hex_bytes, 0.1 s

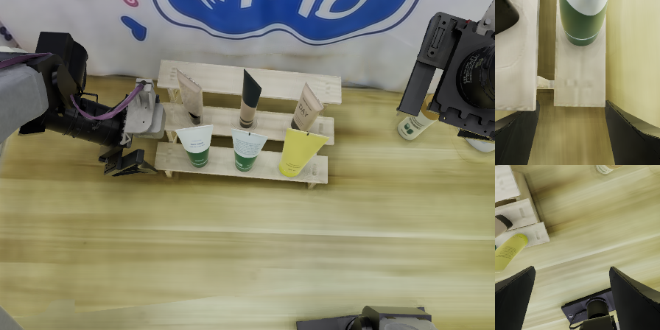R 250 398 201, 15 89 43, 95 -1 -32, 74. L -115 615 230, 80 60 -4, -5 0 -100, 66. Camera 658, 6 95 32, 100 -7 0

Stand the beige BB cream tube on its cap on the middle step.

80080080080080080026A8108307797FB7FC7F93CA
